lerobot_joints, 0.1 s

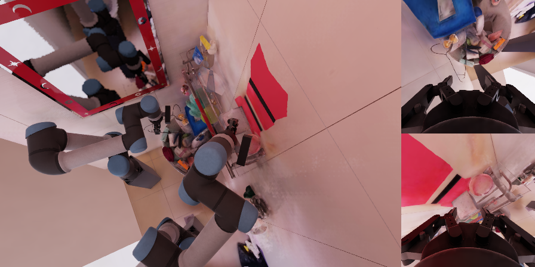R joints -168 -91 46 -80 -91 71, 456 -71 737, 56 10 -82, -69 -48 -54, 64. L joints -205 -116 116 -88 -90 17, 326 300 313, -2 1 -100, -67 -74 0, 85. Camera 214 -149 1527, 19 20 -96, 72 -69 0
{"right_j1.pos": -168.0, "right_j2.pos": -90.7, "right_j3.pos": 45.5, "right_j4.pos": -79.7, "right_j5.pos": -90.8, "right_j6.pos": 71.2, "right_grip.pos": 75, "left_j1.pos": -205.0, "left_j2.pos": -116.4, "left_j3.pos": 116.3, "left_j4.pos": -88.5, "left_j5.pos": -89.9, "left_j6.pos": 17.1, "left_grip.pos": 100}

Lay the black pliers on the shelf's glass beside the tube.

{"right_j1.pos": -164.0, "right_j2.pos": -98.4, "right_j3.pos": 60.6, "right_j4.pos": -90.5, "right_j5.pos": -91.4, "right_j6.pos": 66.4, "right_grip.pos": 75, "left_j1.pos": -205.0, "left_j2.pos": -116.4, "left_j3.pos": 116.3, "left_j4.pos": -88.5, "left_j5.pos": -89.9, "left_j6.pos": 17.1, "left_grip.pos": 100}
